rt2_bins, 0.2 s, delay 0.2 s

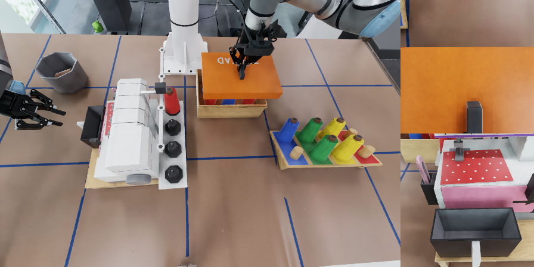R 488 -434 186, -1 65 -76, 100 2 0, 40. L 291 227 216, 0 0 -100, -1 -100 0, 17. Camera 801 6 705, -41 7 -91, 6 100 5

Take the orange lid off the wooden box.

0 128 128 128 128 128 128 137 126 174 128 128 128 128 255
